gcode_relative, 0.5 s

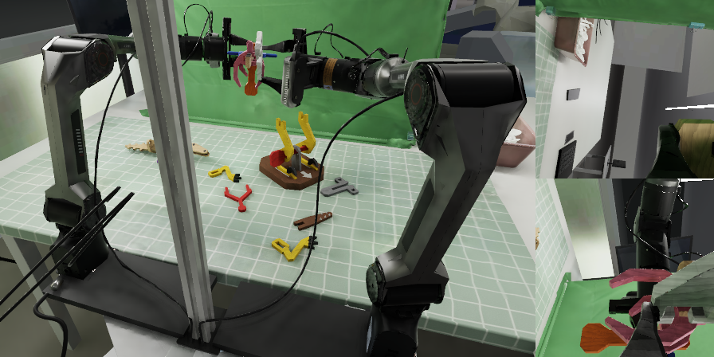R 291 6 354, 25 97 -1, 9 -1 100, 56. L 468 92 339, 49 -87 -8, 12 -3 99, 24. Camera -390 -207 531, 81 25 -54, 29 -96 0

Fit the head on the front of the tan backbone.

T1 G91 G1 X0.3 Y0.5 Z-0.7 A0.0 B0.0 C0.0 S14.3
T2 G91 G1 X0.0 Y0.0 Z0.0 A0.0 B0.0 C0.0 S0.0
